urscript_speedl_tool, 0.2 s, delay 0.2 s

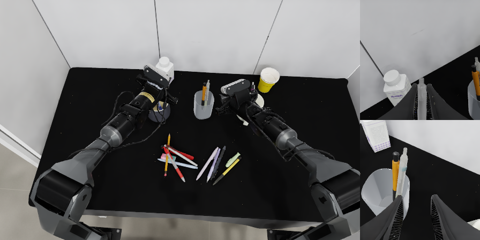R 164 745 501, -33 55 77, 90 -6 43, 27. L -38 680 521, 41 35 84, 84 22 -50, 8. Camera 900, 1 88 48, 100 -1 0

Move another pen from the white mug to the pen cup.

speedl(in_tool([-0.049, 0.035, -0.048, -0.15, 0.19, -0.40]), a=5) # right
rq_move(180) # right
speedl(in_tool([0.063, 0.081, 0.068, -0.15, 0.05, -0.29]), a=5) # left
rq_move(255) # left
